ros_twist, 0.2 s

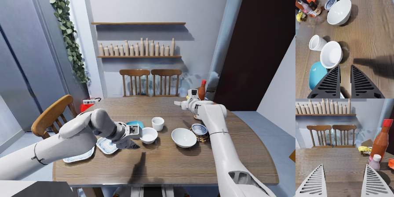R 518 -238 155, 91 -1 -42, -2 -100 -1, 119. L 214 80 78, 46 -35 -81, -88 -5 -48, 31. Base. Camera -242 24 592, 88 0 -47, 0 -100 0

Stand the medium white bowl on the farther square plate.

right_twist: {linear: {x: 0.000, y: 0.000, z: 0.000}, angular: {x: 0.00, y: 0.00, z: 0.00}}
right_gripper: {position: 0.119}
left_twist: {linear: {x: 0.037, y: -0.094, z: 0.014}, angular: {x: -0.06, y: -0.01, z: -0.11}}
left_gripper: {position: 0.032}
cmd_vel: {linear: {x: 0.000, y: 0.000}, angular: {z: 0.00}}
